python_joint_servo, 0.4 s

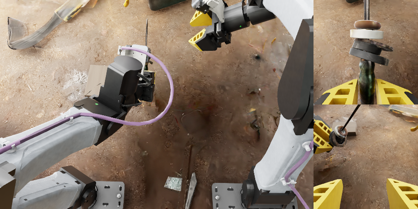R joints 1 113 88 -56 -57 -79, 395 -68 163, 7 84 -54, 100 -9 -1, 50. L joints -30 75 26 11 -10 -13, 312 64 98, 76 -23 -61, -24 -97 7, 17. Camera -5 -12 683, 36 6 -93, 2 -100 -6
right.servo_j([0.016, 1.977, 1.530, -0.974, -0.994, -1.385])
right.gripper.move(0.050)
left.servo_j([-0.517, 1.307, 0.453, 0.185, -0.180, -0.231])
left.gripper.move(0.017)

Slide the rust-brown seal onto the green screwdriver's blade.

right.servo_j([0.016, 1.977, 1.534, -0.979, -0.996, -1.385])
left.servo_j([-0.637, 1.493, 0.752, -0.342, -0.508, -0.813])
left.gripper.move(0.000)
